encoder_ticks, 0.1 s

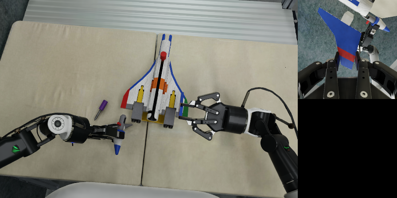R joints -26 -34 34 -80 -82 47 49, 384 -103 227, 9 100 0, -87 8 -49, 34. L joints -30 46 -57 -107 22 24 -36, 327 88 122, 11 -75 -65, 8 66 -75, 36. Camera 98 -28 962, 39 3 -92, 8 -100 0
1749,1659,2439,1136,1120,2586,2607,34,1710,2573,1405,825,2296,2320,1634,36

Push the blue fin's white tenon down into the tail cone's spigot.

1749,1659,2439,1136,1120,2586,2607,0,1747,2537,1416,819,2322,2296,1675,0
